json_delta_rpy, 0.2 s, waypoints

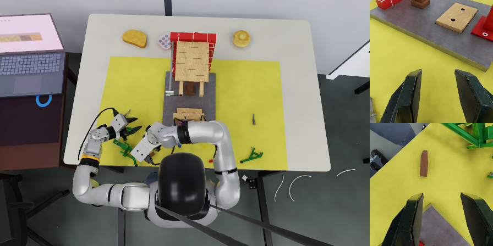R 190 121 107, -5 25 -97, 64 75 16, 37. L 286 181 78, 46 -78 -43, -86 -51 1, 34. Camera -5 0 1024, 30 -1 -96, 0 -100 1

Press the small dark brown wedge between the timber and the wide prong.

{"right": {"position": {"x": -9.2, "y": -6.5, "z": -20.8}, "rotation": {"roll": -3.9, "pitch": 6.0, "yaw": -4.0}, "grip": 0.48}, "left": {"position": {"x": -0.1, "y": -0.1, "z": -0.2}, "rotation": {"roll": 0.1, "pitch": 0.1, "yaw": 0.0}, "grip": 0.41}}
